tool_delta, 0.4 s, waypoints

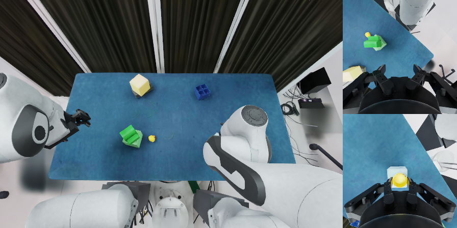R 222 750 158, -1 100 -2, -63 -2 -77, 43. L -352 605 168, 0 100 0, -79 0 -62, 85. Camera 851, 0 93 37, 100 0 0

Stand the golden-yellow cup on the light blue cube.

R496491504502499499460 L500500500500500500499
